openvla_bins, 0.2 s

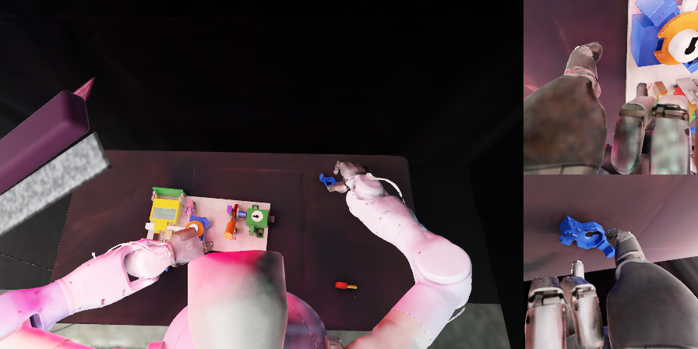R 252 21 1264, -24 28 93, -45 82 -37, 50, tips -56 -59 201, -53 -119 202, -28 -74 101, -8 -76 93, 11 -84 84. L -207 231 1132, -8 15 99, 80 -59 15, 65, tips -56 58 198, -55 136 198, -28 79 96, -7 80 91, 12 87 82. Camera 1201, 0 -41 -91

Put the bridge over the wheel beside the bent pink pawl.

126 133 144 128 128 128 141 128 128 128 128 128 128 128 128 128 128 128 128 128 128 128 128 128 128 128 128 128 174 128 128 128 128 128 128 128 128 128 128 128 128 128 128 128
